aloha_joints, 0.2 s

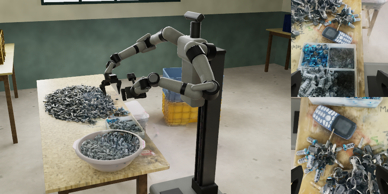R joints -29 69 -35 -101 11 1 -71, 433 -250 151, -4 51 -86, 100 6 -1, 89. L joints -10 54 -19 -136 15 34 -61, 397 34 218, 3 -78 -63, -100 -3 0, 89. Camera 919 1699 856, -32 -88 -34, -94 34 0
[-0.169, 0.942, -0.329, -2.375, 0.268, 0.596, -1.057, 0.99, -0.505, 1.204, -0.604, -1.765, 0.188, 0.025, -1.234, 0.99]

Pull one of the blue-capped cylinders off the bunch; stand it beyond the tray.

[-0.169, 0.942, -0.329, -2.375, 0.268, 0.596, -1.057, 0.99, -0.579, 1.190, -0.731, -1.735, 0.161, 0.095, -1.220, 0.99]
